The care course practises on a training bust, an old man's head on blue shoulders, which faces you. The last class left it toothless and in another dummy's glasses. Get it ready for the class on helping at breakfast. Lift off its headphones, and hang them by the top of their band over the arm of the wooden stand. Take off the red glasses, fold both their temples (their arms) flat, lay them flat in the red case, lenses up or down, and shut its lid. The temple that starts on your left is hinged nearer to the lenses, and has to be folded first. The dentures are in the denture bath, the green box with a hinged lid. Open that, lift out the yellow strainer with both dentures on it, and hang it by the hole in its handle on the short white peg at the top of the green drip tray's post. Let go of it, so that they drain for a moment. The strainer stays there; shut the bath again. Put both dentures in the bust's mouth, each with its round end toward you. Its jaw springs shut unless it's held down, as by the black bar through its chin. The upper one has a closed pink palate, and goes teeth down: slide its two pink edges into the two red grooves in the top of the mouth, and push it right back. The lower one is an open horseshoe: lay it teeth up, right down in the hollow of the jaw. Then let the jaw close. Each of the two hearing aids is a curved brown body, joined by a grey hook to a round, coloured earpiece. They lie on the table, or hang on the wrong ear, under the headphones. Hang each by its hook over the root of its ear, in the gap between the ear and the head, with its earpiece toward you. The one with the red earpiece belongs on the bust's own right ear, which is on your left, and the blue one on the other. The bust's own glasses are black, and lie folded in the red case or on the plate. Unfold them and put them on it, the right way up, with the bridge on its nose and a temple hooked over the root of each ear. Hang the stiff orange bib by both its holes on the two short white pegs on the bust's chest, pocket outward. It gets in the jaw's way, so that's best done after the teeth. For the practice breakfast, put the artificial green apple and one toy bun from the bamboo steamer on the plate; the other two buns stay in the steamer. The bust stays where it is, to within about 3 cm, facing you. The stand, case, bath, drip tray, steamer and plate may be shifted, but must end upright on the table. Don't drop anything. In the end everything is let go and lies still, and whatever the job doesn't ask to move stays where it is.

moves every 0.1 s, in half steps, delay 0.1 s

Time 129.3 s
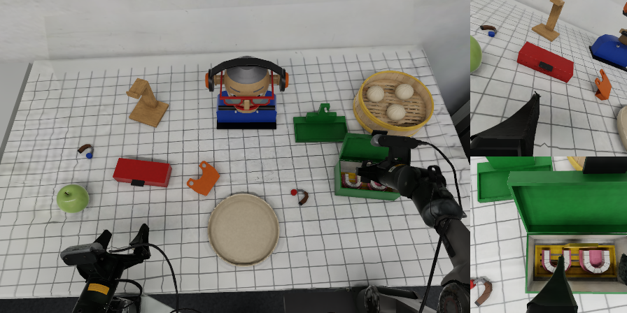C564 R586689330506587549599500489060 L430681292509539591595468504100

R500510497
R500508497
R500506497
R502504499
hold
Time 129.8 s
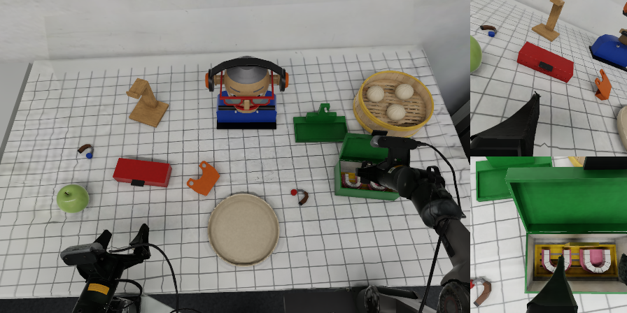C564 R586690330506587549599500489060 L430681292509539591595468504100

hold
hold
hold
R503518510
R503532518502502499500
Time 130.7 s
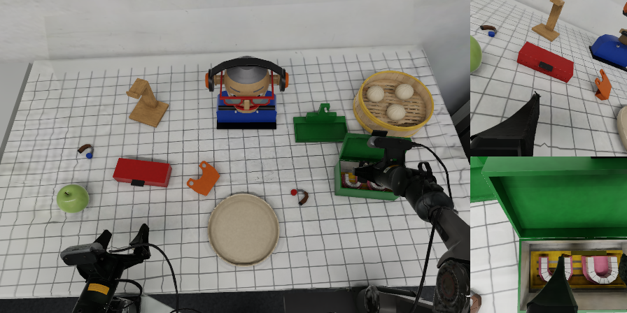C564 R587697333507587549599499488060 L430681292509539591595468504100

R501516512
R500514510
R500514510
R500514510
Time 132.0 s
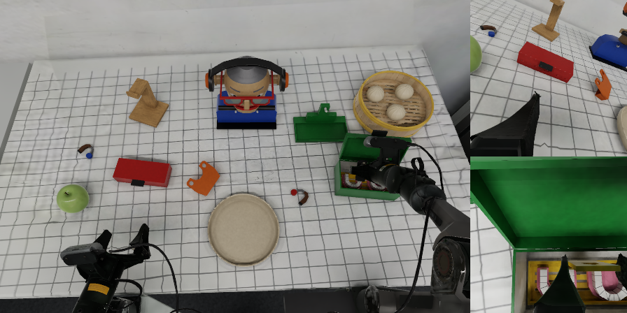C564 R587702336507587549599499488050 L430681292509539591595468504100

R500500500500500500485
R500500500500500500485
R502500499500500500485
R500500500500500500492
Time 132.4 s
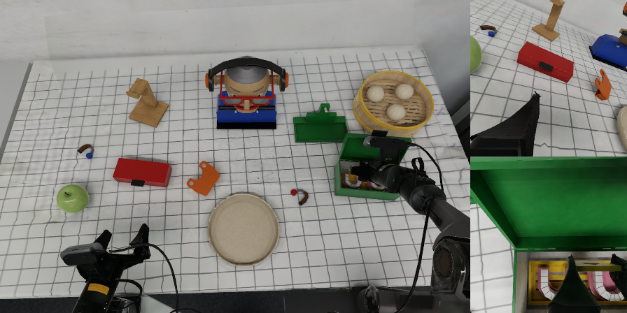C564 R587702336506587549599500488040 L430681292509539591595468504100

R500500500500500500492
R500500500500500500492
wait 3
R500482500
R500464500
R499446498
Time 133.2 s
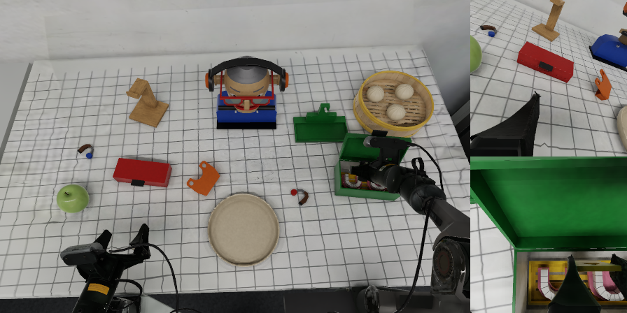C564 R587701336506587549599500488040 L430681292509539591595468504100

R500428503
R500412507
R499404506
R490394507503498498490
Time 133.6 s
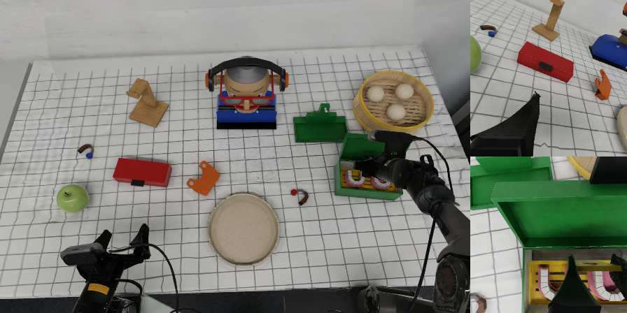C564 R587692336506588548599500488040 L430681292509540591595468504100

R480388507503496498490
R468386514502496499490
R460384520502496499490
R452394532502496499490
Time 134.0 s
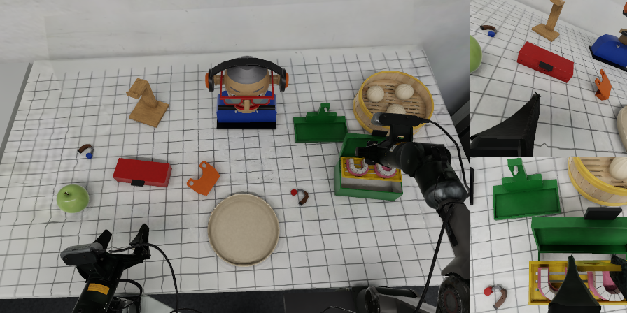C564 R583677339505587548600500490040 L430681292509540591595468504100

R448404540504496499490
R447428549
R449448552500498500490
R458462547
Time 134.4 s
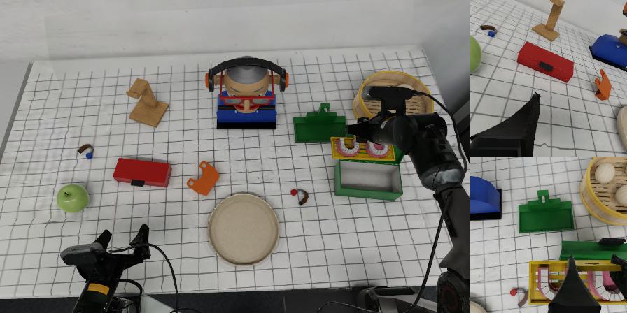C564 R573663346503586550600501494040 L430681292509540591595468504100

R464472555499498498490
R466476564
R473480556500498497490
R481492560502498499490
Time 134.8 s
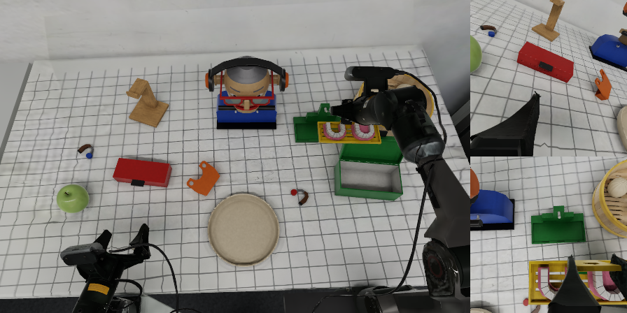C564 R566660356501587549600501496040 L430681292509540591595468504100

R484502568503496498490
R487504563
R491520557
R491534554504496499490
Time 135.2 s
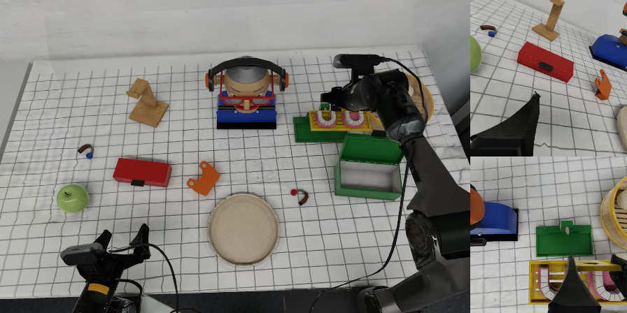C564 R562663366501587549600500497040 L430681292509540591595468504100

R494524542
R496534531506496498490
R496546518507498500490
R497550512506498501490
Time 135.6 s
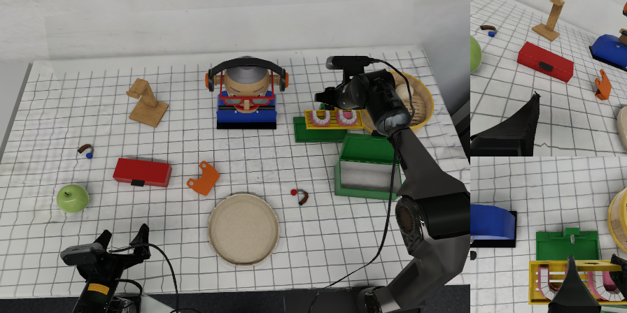C564 R561671372501587549600500498040 L430681292509540591595468504100

R499560511
R501554512
R500546510
R500534510
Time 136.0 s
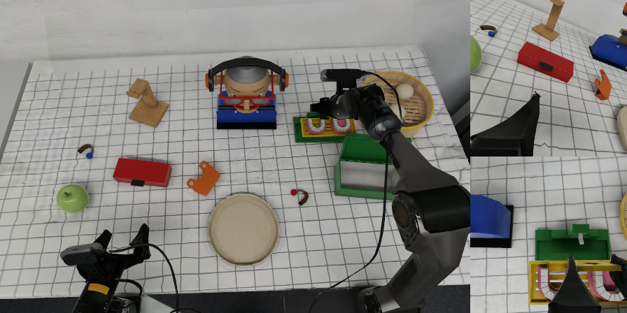C564 R561682372500588548600501500040 L430681292509540591595468504100

R501526512
R503518513
R503514513
R501510512
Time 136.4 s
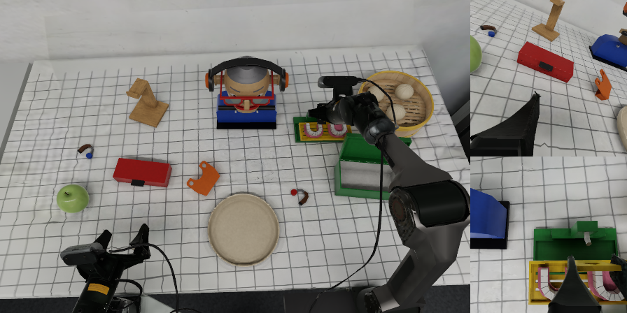C564 R560689373500587549600501500040 L430681292509540591595468504100

R503508510
R503508510
R503508510
R502508509
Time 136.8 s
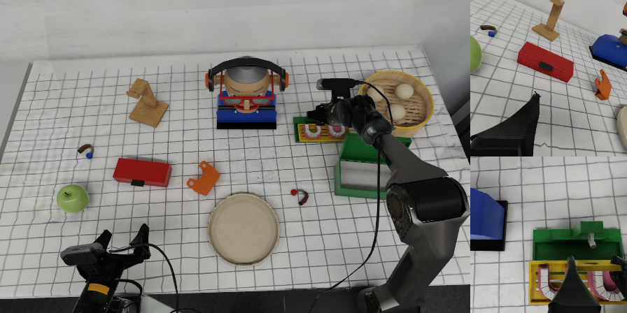C564 R560692374500587549600501500040 L430681292509540591595468504100

R502502509
R502496506
R502492506
R502490506
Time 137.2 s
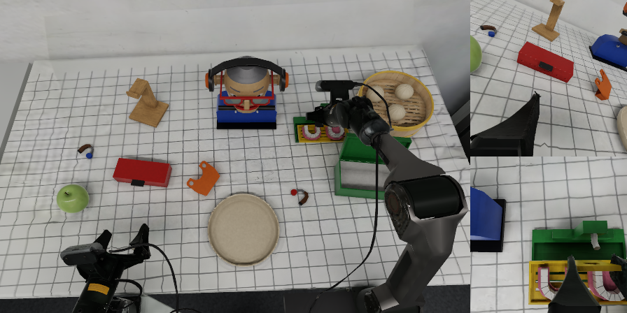C564 R560694374500587549600501499040 L430681292509540591595468504100

R502490506
R502490506
R501490504
R501492504
R500492503
R500492503
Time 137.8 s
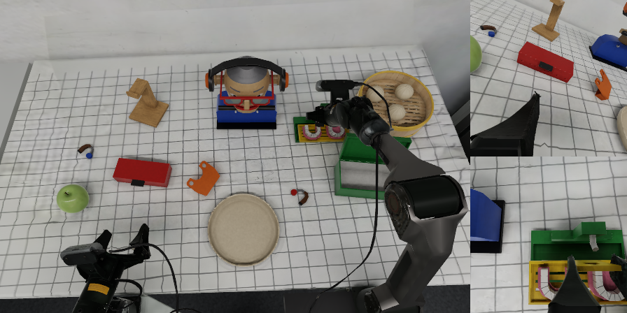C564 R561694374500587549600500499040 L430681292509540591595468504100

R500494503
R501494502
R500494503
R500494503
R498494501
R500496500
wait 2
R503496513
R504494522
R504498522
R507514515
R507522512494502499490
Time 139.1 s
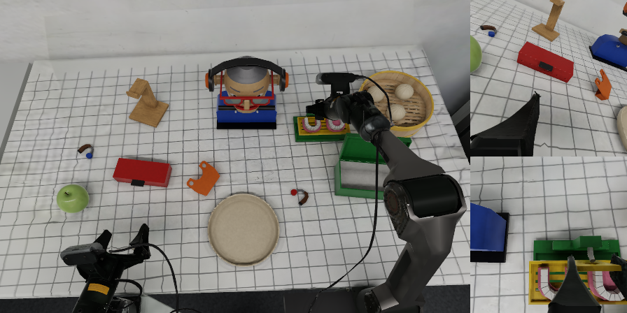C564 R560690378500585552600500500040 L430681292509540591595468504100

R507522510
R507520512
R507520515
R508522514
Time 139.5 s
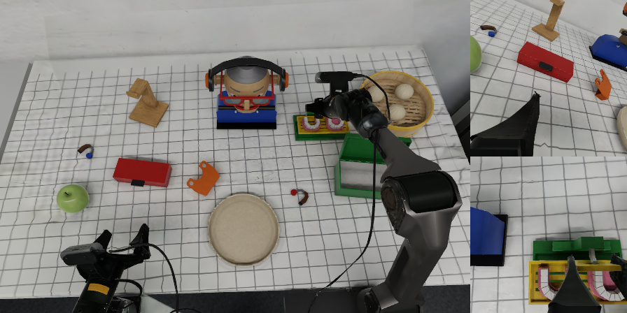C564 R560691380500586552600500500040 L430681292509540591595468504100

R507524510
R506520505
R507516502
R507514502
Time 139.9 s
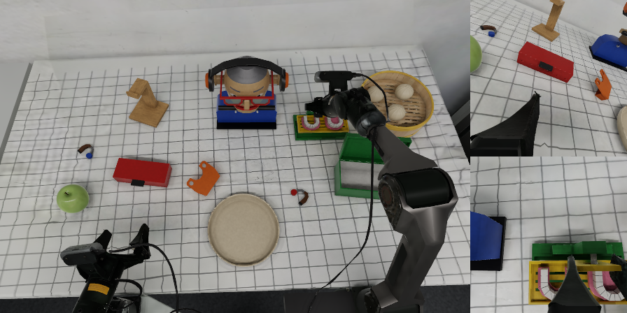C564 R560692382500586552600500499040 L430681292509540591595468504100

R507514502
R506516501
R506516501
R504514499
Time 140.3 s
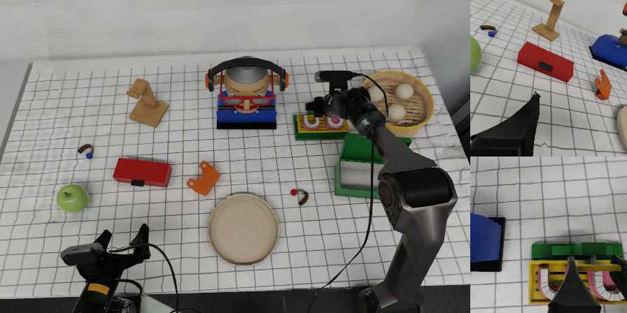C564 R561693382500586551600500499040 L430681292509540591595468504100

R502510499
R499506498
R499504498
R499504498
R499504498
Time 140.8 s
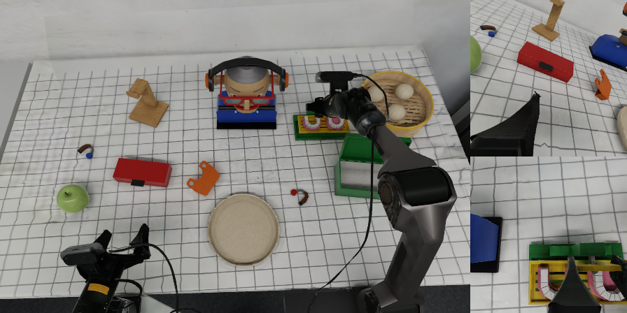C564 R561694382501586551600500499040 L430681292509540591595468504100

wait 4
R500498487
R499496476497500500490
R500494470
R499492466496500501490
R499494483
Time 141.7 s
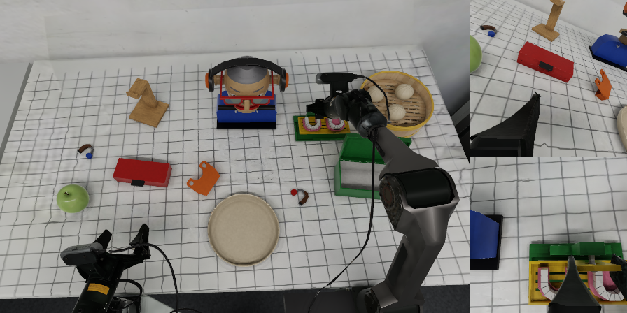C564 R561694381501586551600500499040 L430681292509540591595468504100

R498494501
R499492506
R500494510
R501498514
